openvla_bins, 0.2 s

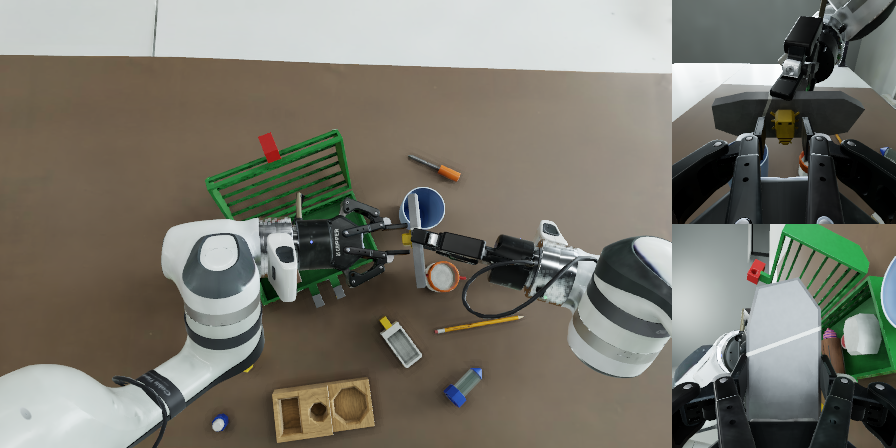R 129 22 682, -93 -24 26, 23 14 96, 61. L 100 23 681, 98 -5 20, 8 99 -15, 35. Camera 875, 2 -15 -99

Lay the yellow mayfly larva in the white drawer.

128 128 128 128 128 128 58 129 127 129 128 128 128 0
